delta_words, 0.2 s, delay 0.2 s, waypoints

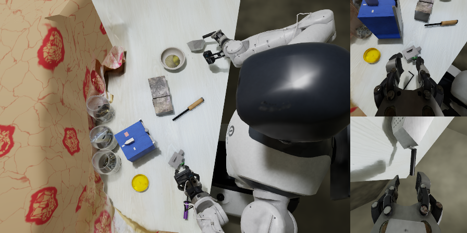R 222 1094 747, -26 61 75, -55 -73 40, 45. L 31 1074 57, -43 53 73, 86 0 50, 35. Camera 1206, 0 96 27, 100 0 0

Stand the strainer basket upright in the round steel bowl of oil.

R left 6 up 7 away 5 tipnear 7 cw 5 open 1 L right 0 open 1
